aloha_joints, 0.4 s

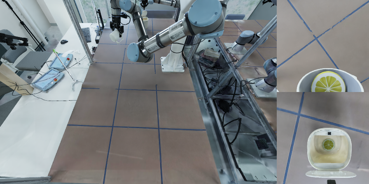R joints 100 -107 108 -95 126 -116, 349 -906 263, 4 -14 -99, 97 25 0, 2. L joints -52 -162 -86 -53 -116 79, 604 70 411, 9 12 -99, -81 59 0, 81. Camera 378 1118 1024, 2 -56 -83, -100 -3 0
[-0.914, -2.823, -1.496, -0.927, -2.028, 1.373, 0.93, 1.747, -1.874, 1.878, -1.654, 2.198, -2.019, 0.03]

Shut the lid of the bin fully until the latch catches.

[-0.914, -2.823, -1.496, -0.927, -2.028, 1.373, 0.76, 1.761, -1.864, 1.860, -1.657, 2.197, -2.035, 0.02]
